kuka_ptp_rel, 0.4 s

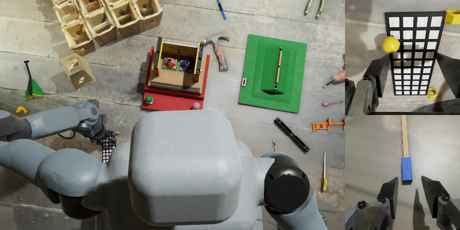R joints -127 63 40 65 26 30 -27, -86 -453 41, 56 12 -82, 15 -99 -4, 31. L joints 21 -35 78 -87 -120 29 -28, 161 279 15, -25 -12 -96, 2 -99 11, 58. Camera 13 18 1544, 17 -1 -99, -3 -100 0

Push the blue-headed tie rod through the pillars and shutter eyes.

R: PTP_REL {A1 0.60, A2 0.92, A3 1.25, A4 1.54, A5 -2.63, A6 -3.21, A7 0.45}
R: GRIP(30.7)
L: GRIP(17.1)
